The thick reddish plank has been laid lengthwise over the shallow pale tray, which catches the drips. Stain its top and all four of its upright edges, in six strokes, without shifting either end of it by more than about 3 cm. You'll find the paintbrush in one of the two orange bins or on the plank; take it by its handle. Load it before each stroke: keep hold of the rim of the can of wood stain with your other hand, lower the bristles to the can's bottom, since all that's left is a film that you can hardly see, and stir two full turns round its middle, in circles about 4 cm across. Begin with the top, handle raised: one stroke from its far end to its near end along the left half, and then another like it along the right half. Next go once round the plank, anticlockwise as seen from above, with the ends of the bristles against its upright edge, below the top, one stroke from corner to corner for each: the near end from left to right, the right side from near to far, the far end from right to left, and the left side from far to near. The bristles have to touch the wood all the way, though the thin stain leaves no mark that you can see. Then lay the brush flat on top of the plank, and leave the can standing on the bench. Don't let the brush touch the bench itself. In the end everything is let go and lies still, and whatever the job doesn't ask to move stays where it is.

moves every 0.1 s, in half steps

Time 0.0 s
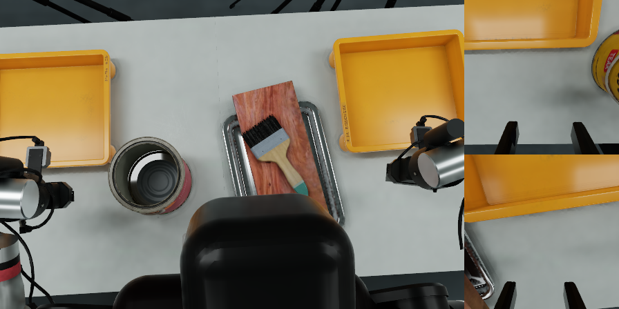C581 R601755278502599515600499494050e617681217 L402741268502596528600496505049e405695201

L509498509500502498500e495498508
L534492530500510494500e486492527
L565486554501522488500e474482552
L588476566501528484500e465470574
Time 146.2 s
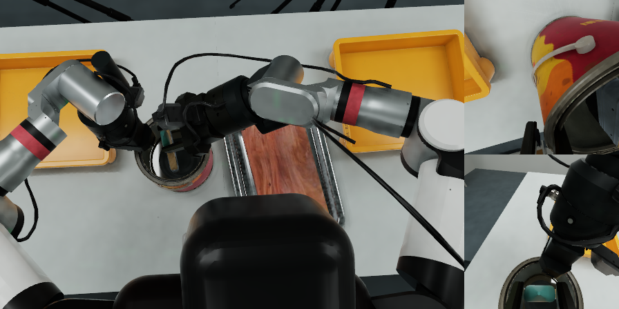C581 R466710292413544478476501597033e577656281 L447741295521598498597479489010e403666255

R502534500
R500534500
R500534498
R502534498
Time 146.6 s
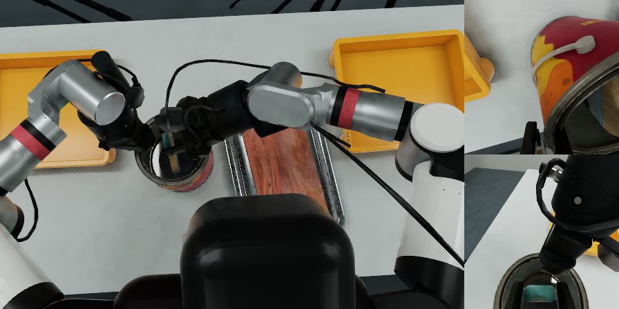C581 R466716292413544478476501597033e576660281 L447741295521598498597479489010e403666255

R502532500
R502522500
R502522500
R500528500
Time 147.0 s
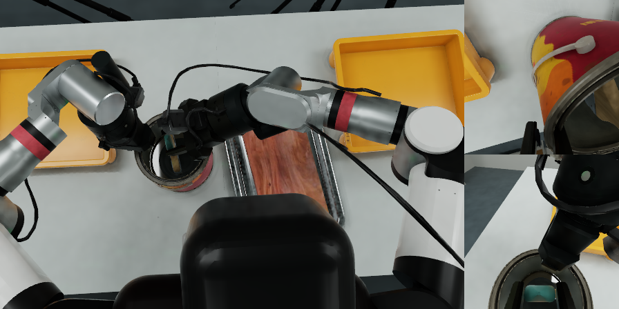C581 R466721292413544478476501597033e575663280 L447741295521598498597479489010e403666255

R500532498
R500532498
R502532500
R502532500
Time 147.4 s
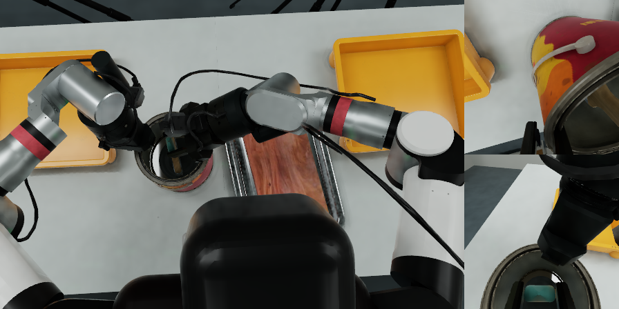C581 R466727292413544478476500597033e574667279 L447741295521598498597479489010e403666255

R500532498
R500520498
R508518501500500496490
R514522503500500494490
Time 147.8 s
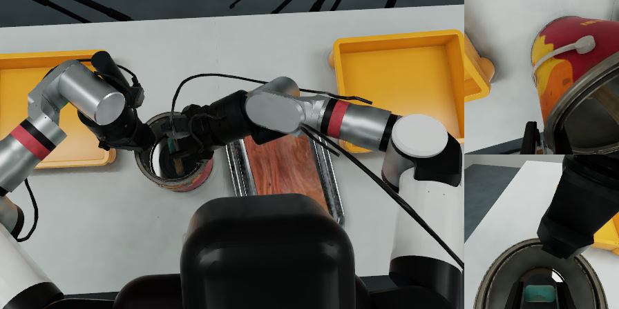C581 R467732292414545478476501597033e573669278 L447741295521598498597479489010e403666255

R518528503503500490490
R518526503503500490490
R514520503502500494490
R508514503
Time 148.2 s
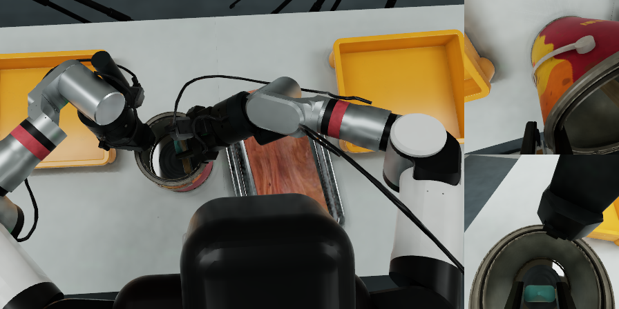C581 R470736293416550479476501597033e573669278 L447741295521598498597479489010e403666255

R504514502
R502510500
R502506498
R502498498
R502492498
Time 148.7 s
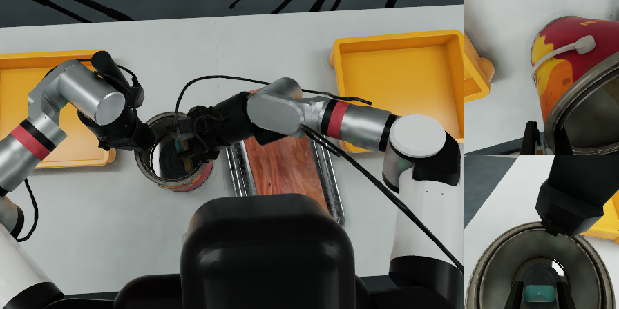C581 R470736293416550479477501597033e572669278 L447741295521598498597479489010e403666255

R497492510
R493496522502500502490
R487498521501500508490
R485500515499500510490
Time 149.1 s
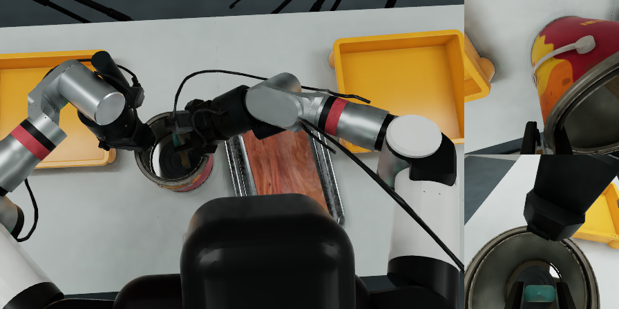C581 R468735297414548479476499597033e571670278 L447741295521598498597479489010e403666255

R486502505495500510490
R486500499495500512490
R491502487495500512490
R493504482495502510490
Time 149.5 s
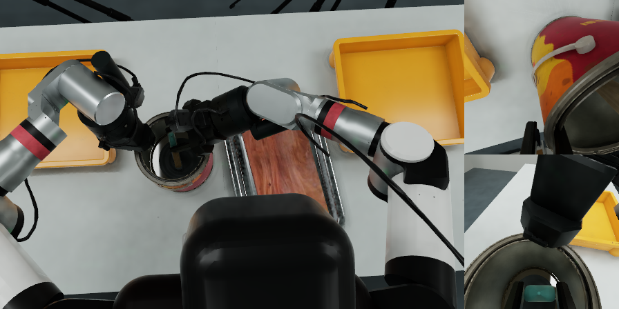C581 R466736296411540478476499597033e570675276 L447741295521598498597479489010e403666255

R498504476496500506490
R500502470496500504490
R506500472
R512502471498500496490
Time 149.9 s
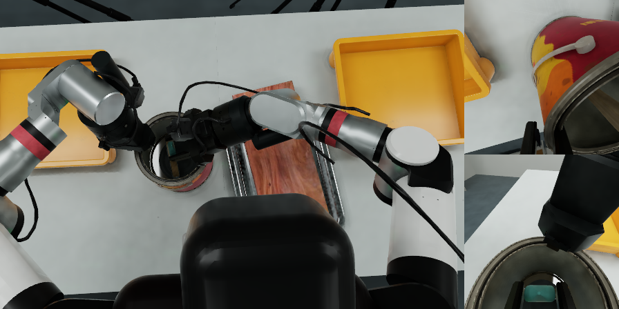C581 R466736291410538478477501597033e573676275 L447741295521598498597479489010e403666255

R514502477499498492490
R515500483501498490490
R514498493503500490490
R514500499505498488490
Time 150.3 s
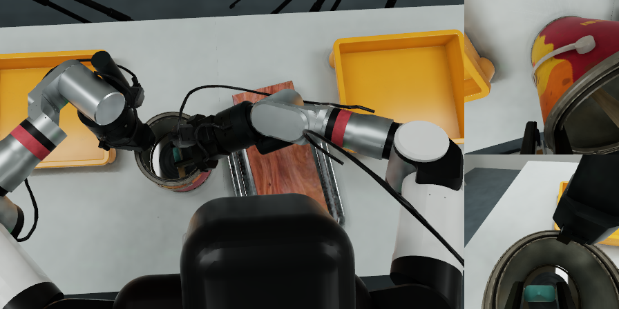C581 R469736288413544478477503597033e575672276 L447741295521598498597479489010e403666255

R511500509505498490490
R509500517505498490490
R505502522505500492490
R500500528504500496490
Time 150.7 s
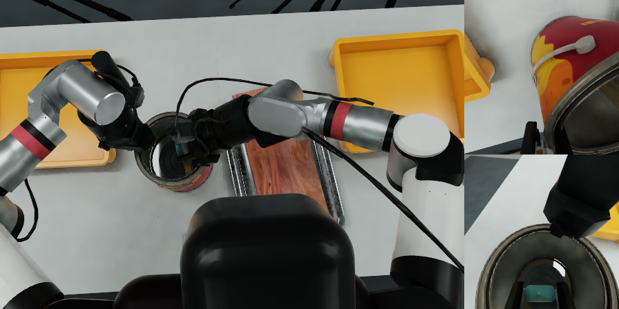C581 R471736292416550479476501597033e573668278 L447741295521598498597479489010e403666255

R494500526
R490498527502500502490
R485498521501500508490
R485500515499500510490
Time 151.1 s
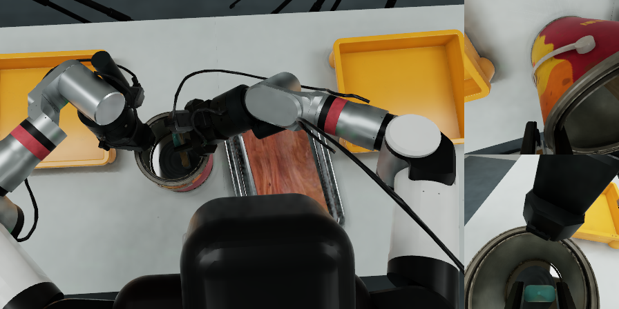C581 R468735297415548479476499597033e570670278 L447741295521598498597479489010e403666255

R488502503497500510490
R486500499497502512490
R489504489495502512490
R493504482495500510490
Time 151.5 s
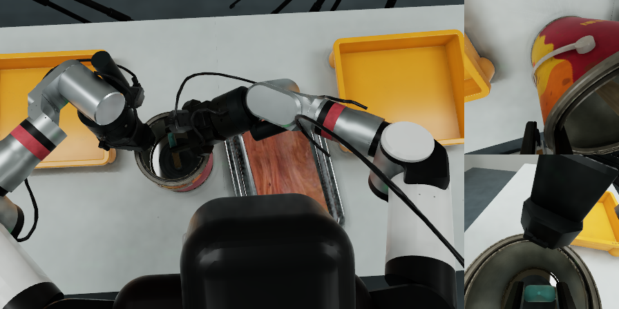C581 R466736296411541479476499597033e570675276 L447741295521598498597479489010e403666255

R498504476496500506490
R500502472496500504490
R508502470
R512502471496500498490
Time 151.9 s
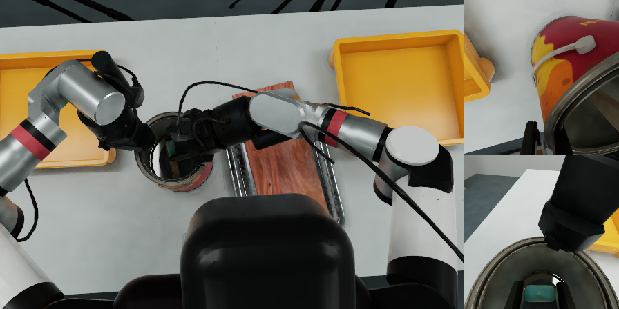C581 R466736291410538478477501597033e572676275 L447741295521598498597479489010e403666255

R514502477499500492490
R515500483501498490490
R514498493503498490490
R514500499503498488490
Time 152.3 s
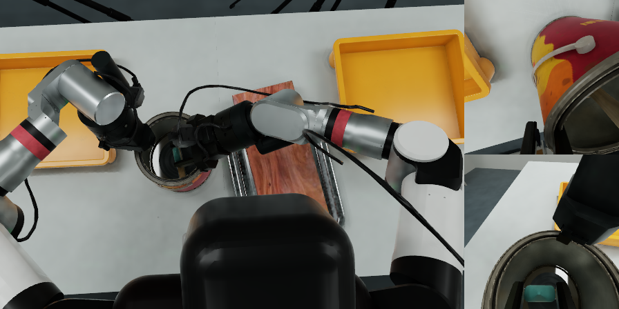C581 R469736288413544478477503597033e575672276 L447741295521598498597479489010e403666255

R511500509505498488490
R509498517507500490490
R505500522504500494490
R500502524504498496490
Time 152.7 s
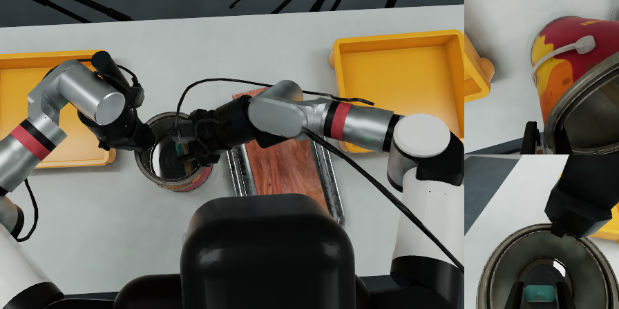C581 R471736292416550479476501597033e574668278 L447741295521598498597479489010e403666255

R494500528
R488496527502500502490
R487488509500500506490
R487482491497500508490
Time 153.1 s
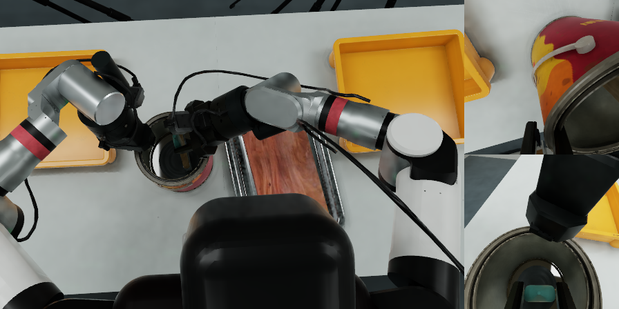C581 R468734295415548479476500597033e571669278 L447741295521598498597479489010e403666255

R487480481497500508490
R489478483497500508490
R493484487
R496482494
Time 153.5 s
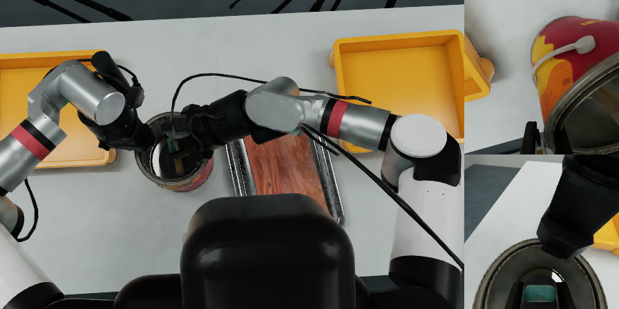C581 R466731292413545478476501597033e573668278 L447741295521598498597479489010e403666255

R500474498
R500470500
R500472500
R500472498
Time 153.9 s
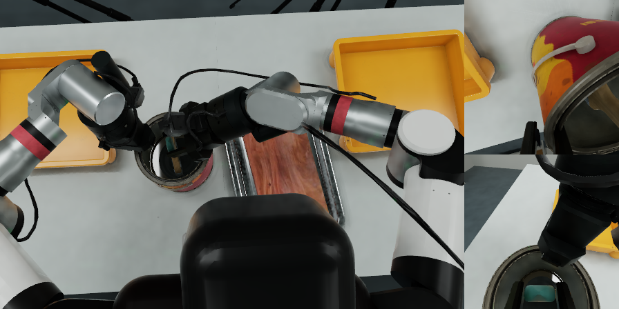C581 R466725292413544478476501597033e574665279 L447741295521598498597479489010e403666255

R502476500
R500474500
R500472500
R500470498
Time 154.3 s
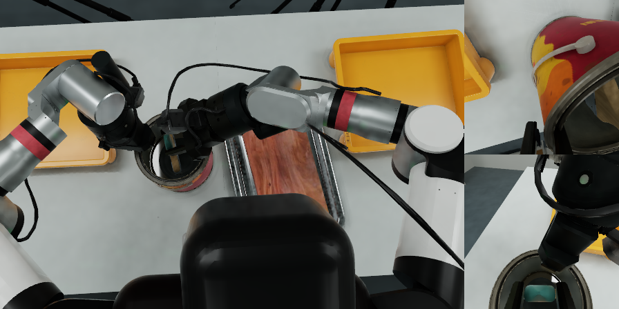C581 R466719292413544478476501597033e575661280 L447741295521598498597479489010e403666255

R502472498
R502472498
R500470500
R500468500
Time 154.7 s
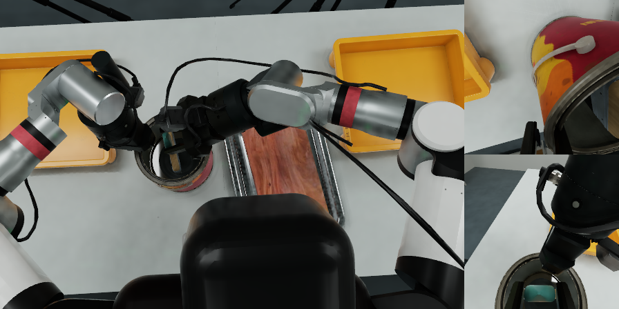C581 R467714292413545478476501597033e576658281 L447741295521598498597479489010e403666255

R500472500
R500474500
R500472498
R500468500
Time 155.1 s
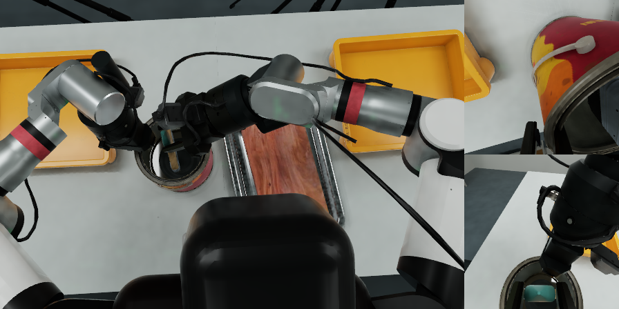C581 R467708292413545478476501597033e577654282 L447741295521598498597479489010e403666255

R500468500
R498468500
R498468498
R500468498
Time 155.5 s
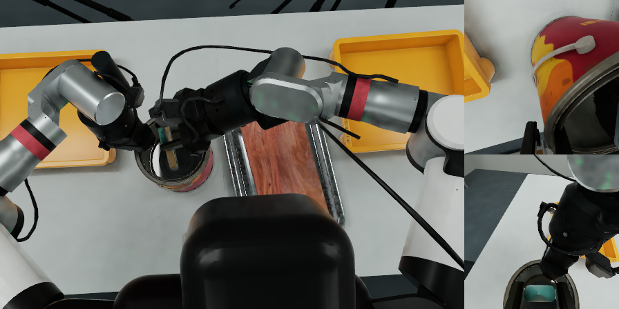C581 R466702292413545478476501597033e577651282 L447741295521598498597479489010e403666255

R500474500
R500474500
R500472498
R500468500
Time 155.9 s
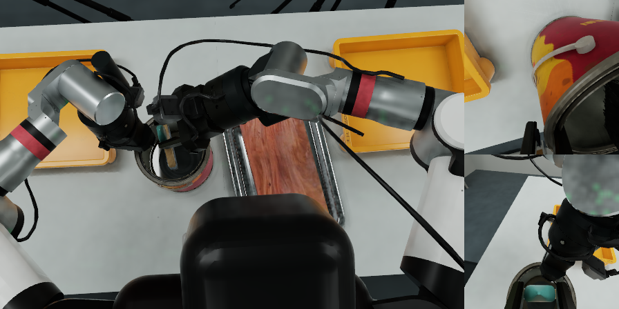C581 R466697292413545478476501597033e578647282 L447741295521598498597479489010e403666255

R500468500
R500468500
R500468498
R500468500
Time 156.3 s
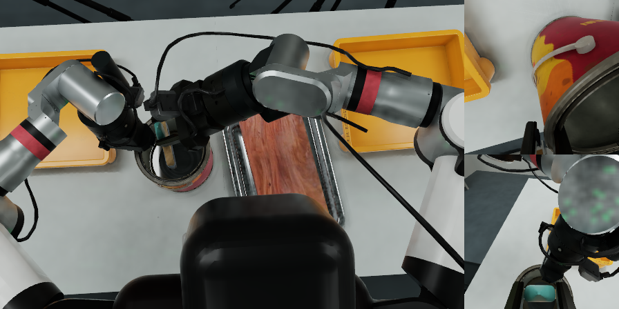C581 R467691292413545478476501597033e578644283 L447741295521598498597479489010e403666255

R500474500
R500486500
R500496498
hold
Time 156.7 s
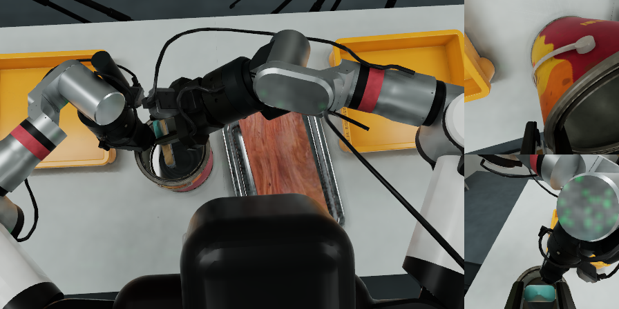C581 R467688292413545478476501597033e579643282 L447741295521598498597479489010e403666255

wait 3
R515494523500508498490e512502497
R553484578503524492490e535508488
R590480622505540486490e551514481
R585484610505536488490e543512483
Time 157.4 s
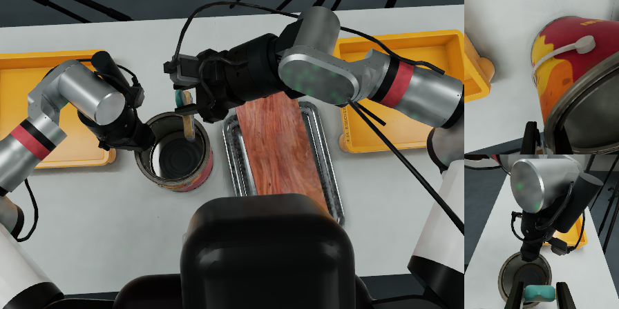C581 R478685308414551495494500600033e585644280 L447741295521598498597479489010e403666255

R541494551502516494490e519506491
R509502511
hold
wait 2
R503506508498504500490e500504500
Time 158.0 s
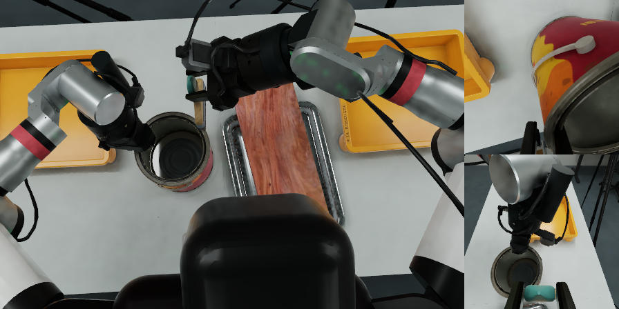C581 R482685312415552499499499600033e587645280 L447741295521598498597479489010e403666255

R510514527498512496490e498508500
R521524553496524494490e496514500
R531536574493534491490e494520502
R546550593491544487490e492524501
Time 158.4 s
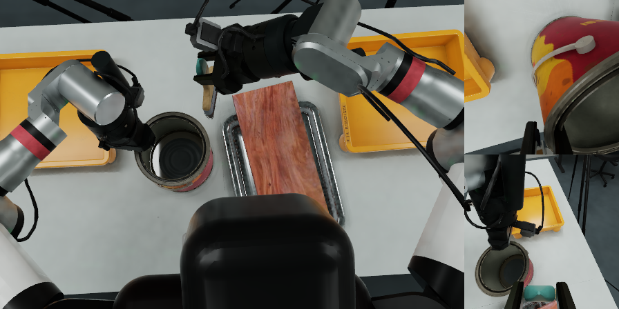C581 R487691324419557514519503598033e586648280 L447741295521598498597479489010e403666255

R559558606491552485490e492530499
R575566611491558487490e492534499
R591572610489564487490e492536497
R605576603487566487490e492536495
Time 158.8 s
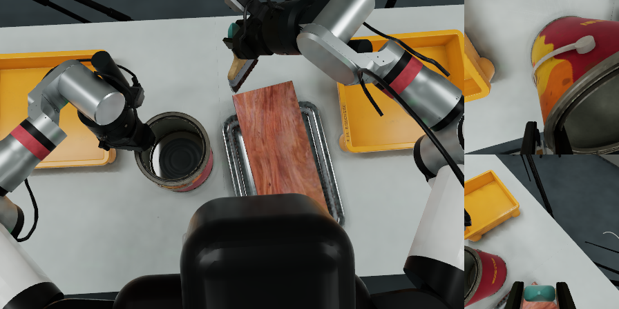C581 R503704347438566542560506580033e584654279 L447741295521598498597479489010e403666255

R612576592489566487490e492536495
R617576578491566487490e492534493
R614572562493562489490e494532494
R607562547495554492490e494528494
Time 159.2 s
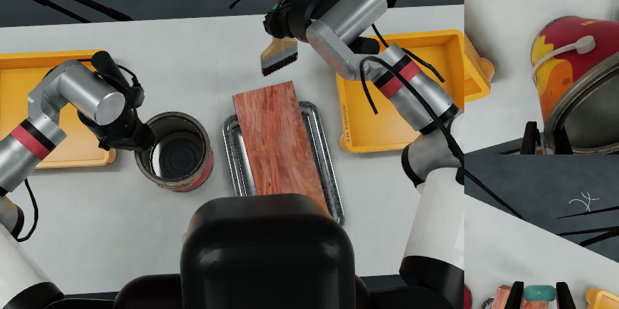C581 R527719363468573560590504544033e583661278 L447741295521598498597479489010e403666255

R592552532497544492490e496524494
R571540519496532494490e496518496
R540524509498518498490e498510498
R516510503498508500490e498504500
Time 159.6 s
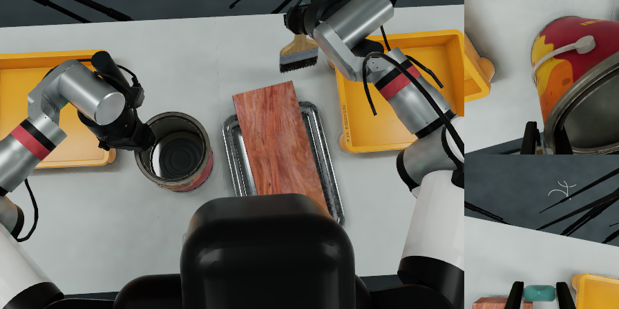C581 R539725367482575564597501525033e582664277 L447741295521598498597479489010e403666255

R504502500
hold
hold
hold
R502510494
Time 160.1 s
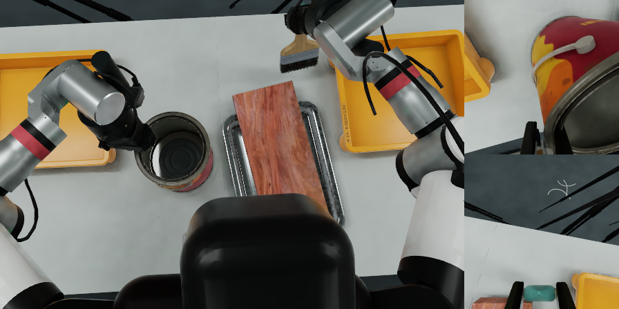C581 R540726367483576563597501525033e582664277 L447741295521598498597479489010e403666255

R505520488
R509528485
R509528483
R507522486
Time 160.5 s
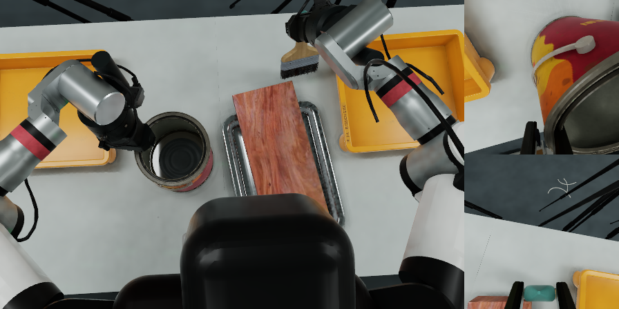C581 R541730364483576563597502525033e584666276 L447741295521598498597479489010e403666255

R503516486494500496490
R501512484490500495490
R487506487494500498490
R477504490
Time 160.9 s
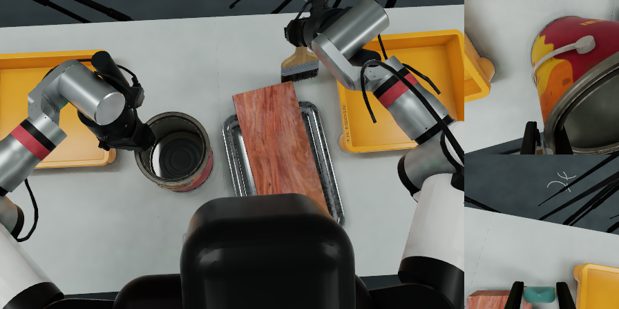C581 R540732361485578560597501524033e583667276 L447741295521598498597479489010e403666255

R469502490
R468500492498498500490
R470500492
R470500492
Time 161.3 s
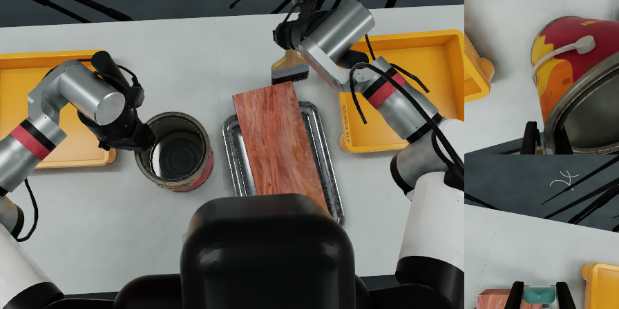C581 R534732360484579559597501524033e580667277 L447741295521598498597479489010e403666255

R470500492
R468500492
R470500492498500498490
R470500492
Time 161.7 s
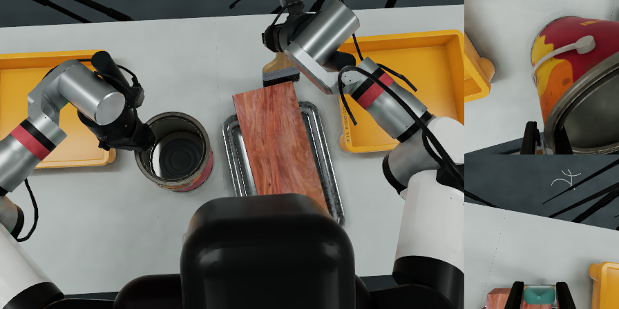C581 R528732358485580559597501524033e577667278 L447741295521598498597479489010e403666255

R470500494
R472500494
R472500494
R472500492498498500490
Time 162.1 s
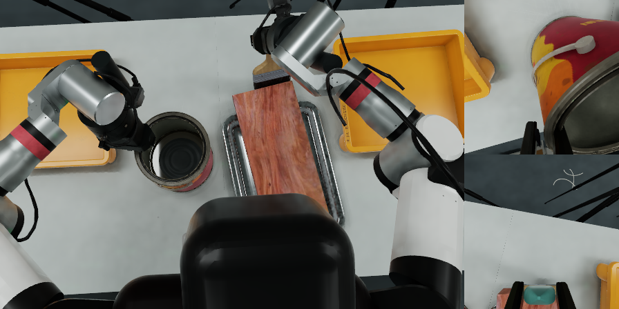C581 R522732357485580558597501524033e573668279 L447741295521598498597479489010e403666255

R472500492
R472500494
R470502492
R472500492498500498490
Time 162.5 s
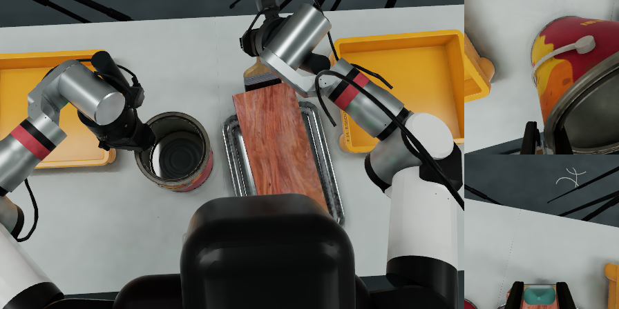C581 R516732355484580557597501525033e570668279 L447741295521598498597479489010e403666255

R472500492
R470500494
R472502494
R472500494
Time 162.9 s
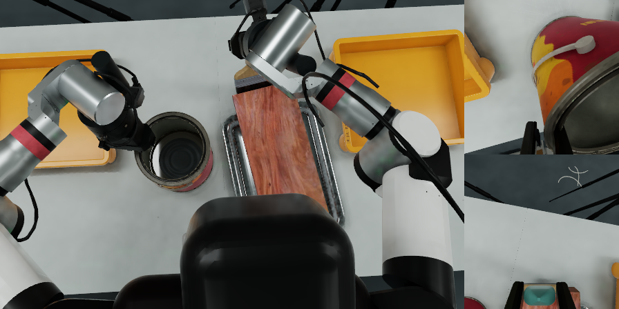C581 R510732354485581557597501525033e565668280 L447741295521598498597479489010e403666255

R472500494
R472500494498500500490
R472500492
R472500492
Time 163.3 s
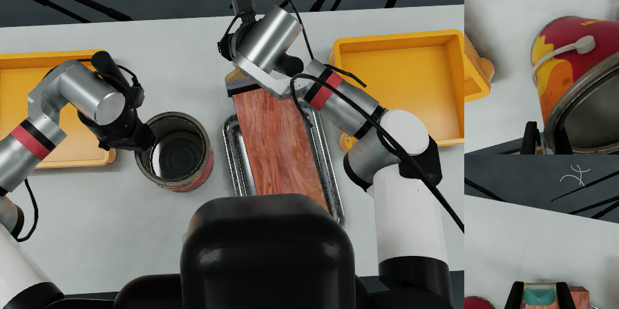C581 R505732352484581556597502525033e560667280 L447741295521598498597479489010e403666255

R470500492
R472500494498500498490
R472500494
R472500492
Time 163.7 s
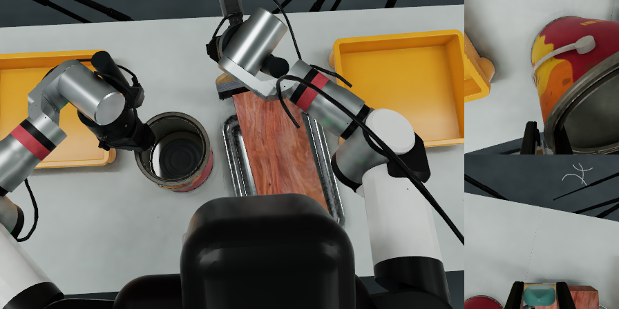C581 R499732351485582555597501525033e555667280 L447741295521598498597479489010e403666255

R472500492
R472500494
R472500494498500498490
R472500494
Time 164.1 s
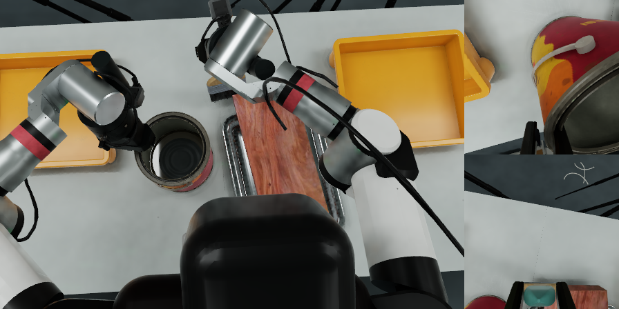C581 R493732350485583555597501524033e550666280 L447741295521598498597479489010e403666255

R472500492
R484500495
R491494507
R493488516
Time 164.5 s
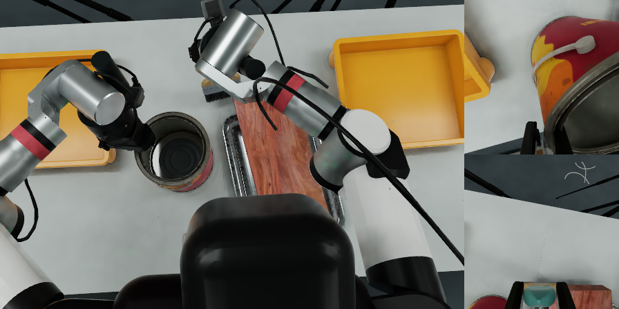C581 R490732350486583554597500525033e546665279 L447741295521598498597479489010e403666255

R493478512
R498472506
R502468506
R500466506
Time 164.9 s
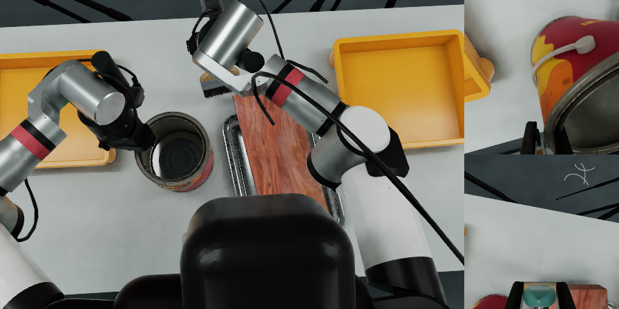C581 R490727351486583554597501524033e545662280 L447741295521598498597479489010e403666255

R500468504
R500470504
R498482502
R498492502e504488504
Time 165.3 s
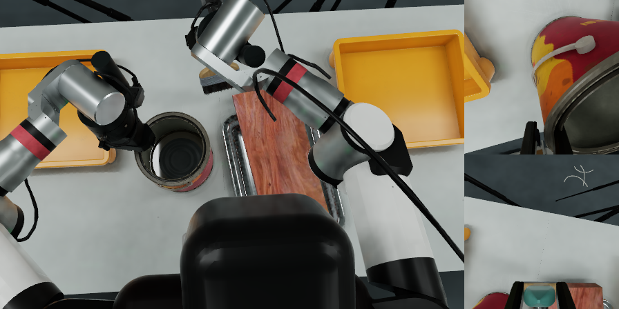C581 R490722351486583554597501525033e545660281 L447741295521598498597479489010e403666255

Re504490504
R504498502
hold
hold
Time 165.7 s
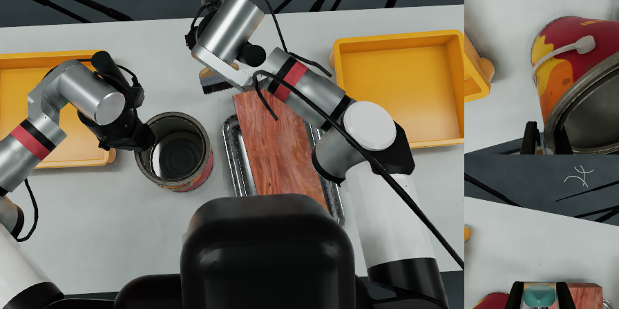C581 R490722352486583554597501525033e546659281 L447741295521598498597479489010e403666255

hold
hold
R498496498498496502490e504498502
R487480491495488508490e516494505
R477458484493476516490e530490508
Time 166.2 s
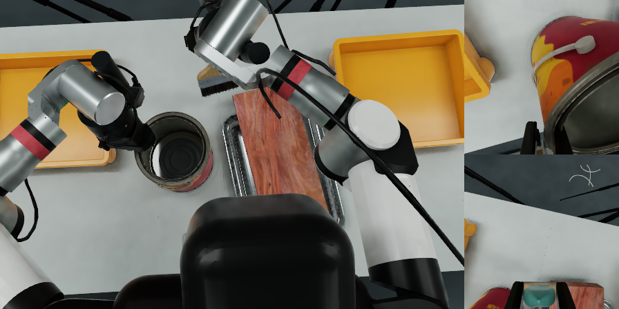C581 R488719350479583551595505531033e548658282 L447741295521598498597479489010e403666255

R470432476495466522490e545484511
R468410468496458526490e555480512
R469392458502450528490e559478510
R475378452506448528490e564476506
